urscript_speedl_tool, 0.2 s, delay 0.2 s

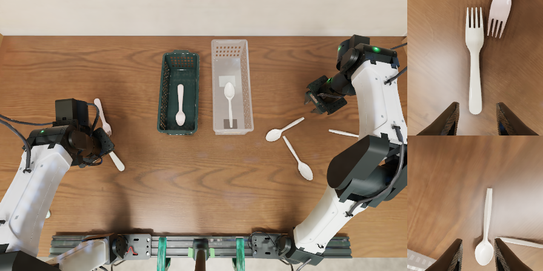R 339 649 275, -8 100 0, 53 4 -85, 29. L -308 659 136, -10 99 13, 80 0 60, 34. Camera 750, 0 96 27, 100 0 0

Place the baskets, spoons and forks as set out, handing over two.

speedl(in_tool([-0.004, 0.006, 0.038, 0.00, -0.02, 0.00]), a=5) # right
rq_move(145) # right
speedl(in_tool([-0.016, -0.006, 0.042, 0.01, -0.05, -0.01]), a=5) # left
rq_move(130) # left
